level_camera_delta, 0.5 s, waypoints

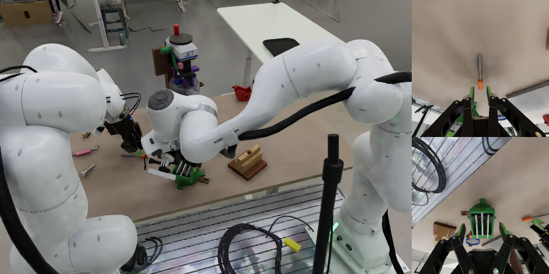R -81 746 690, 8 97 24, -95 1 31, 87. L -253 792 818, 32 95 -4, 11 1 99, 36. Camera 834, 0 66 75, 100 0 0

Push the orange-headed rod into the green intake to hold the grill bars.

R503550514501501500501 L508525499501501500499
